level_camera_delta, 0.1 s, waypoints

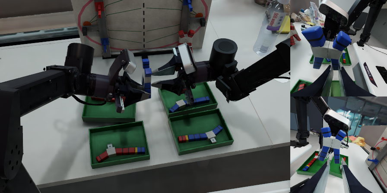R 25 562 489, -98 -1 -20, -19 -20 96, 27. L -1 567 447, 94 32 8, 16 -23 -96, 16. Camera 715, 0 79 61, 100 0 0

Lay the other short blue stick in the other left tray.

R478498498501501501501 L499500501500500500484
